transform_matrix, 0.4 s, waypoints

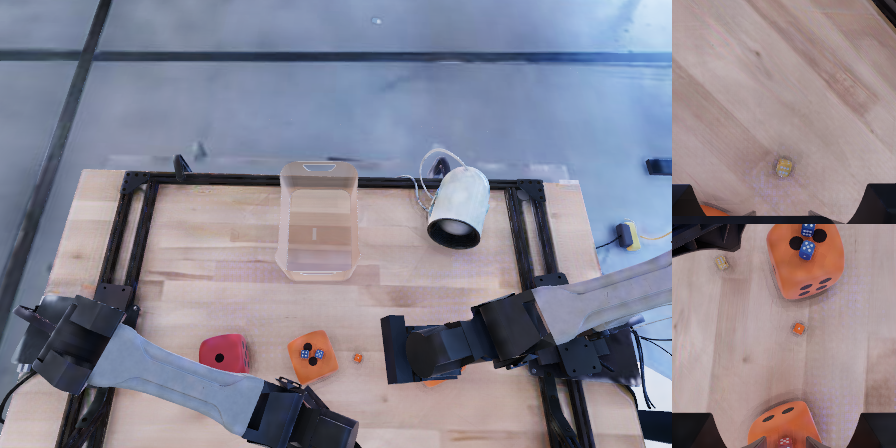R -69 -159 131, -2 41 -91, 100 5 0, 32. L -158 66 61, -19 -16 -97, -68 73 1, 43. Camera -144 5 884, 40 -2 -91, -2 -100 1
right matrix: -0.046 0.999 -0.025 -0.069 0.912 0.052 0.407 -0.159 0.408 -0.004 -0.913 0.131; gripper: 0.032
left matrix: -0.705 -0.683 -0.190 -0.158 -0.664 0.730 -0.162 0.066 0.249 0.012 -0.968 0.061; gripper: 0.043

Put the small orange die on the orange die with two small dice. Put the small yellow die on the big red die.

right matrix: 0.249 0.948 0.197 -0.061 0.734 -0.318 0.600 -0.068 0.632 -0.005 -0.775 0.058; gripper: 0.044
left matrix: -0.839 -0.471 -0.273 -0.174 -0.448 0.882 -0.148 0.054 0.310 -0.002 -0.951 0.018; gripper: 0.044
